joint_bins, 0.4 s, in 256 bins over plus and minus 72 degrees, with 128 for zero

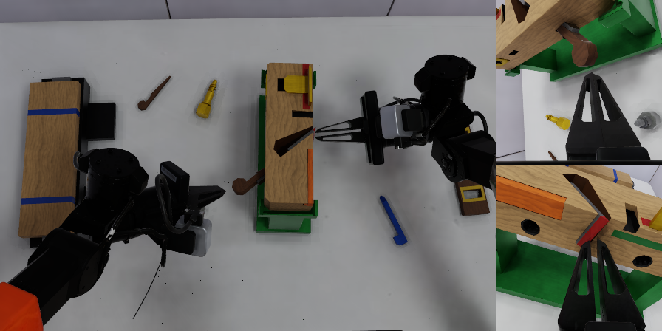R joints 15 120 -66 -29 76 -46, 370 -57 132, -7 99 -10, 96 9 27, 6. L joints -25 87 -44 -9 -35 78, 284 98 132, 34 -78 -52, -74 13 -67, 0. Camera 75 57 913, 30 0 -95, -2 -100 0

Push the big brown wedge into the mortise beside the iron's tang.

128 128 128 128 128 128 12 123 125 146 102 136 127 0
